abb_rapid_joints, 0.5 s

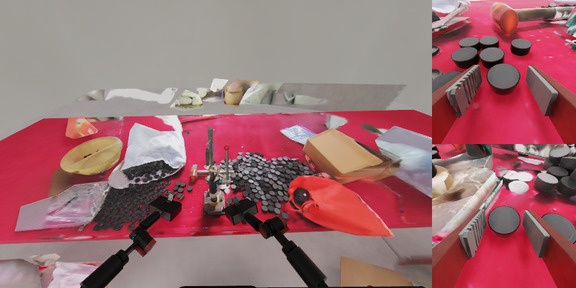R joints 116 -92 -118 -55 12 23 -3, 571 -79 18, 76 35 -55, 42 -91 0, 41. L joints -88 -91 114 -70 23 4 -22, 609 224 18, 84 -36 -41, -39 -92 1, 49. Torso joints 617. Base. Camera 104 -2 783, 80 0 -60, 0 -100 -1
T_ROB_R: MoveAbsJ [116.0,-91.9,-117.7,-55.3,12.4,23.1,-2.5], vmax, fine, tool0;
T_ROB_R: g_MoveTo 41.3;
T_ROB_L: MoveAbsJ [-88.1,-90.7,114.2,-70.4,22.7,3.7,-22.4], vmax, fine, tool0;
T_ROB_L: g_MoveTo 48.5;
Set_torso [617.0];
Set_base [0.0,0.0,0.0];

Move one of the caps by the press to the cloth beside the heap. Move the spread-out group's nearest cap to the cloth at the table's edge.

T_ROB_R: MoveAbsJ [116.8,-92.4,-117.8,-54.1,12.3,22.5,-2.4], vmax, fine, tool0;
T_ROB_R: g_MoveTo 26.1;
T_ROB_L: MoveAbsJ [-88.9,-91.1,114.1,-69.3,22.7,3.4,-22.3], vmax, fine, tool0;
T_ROB_L: g_MoveTo 26.0;
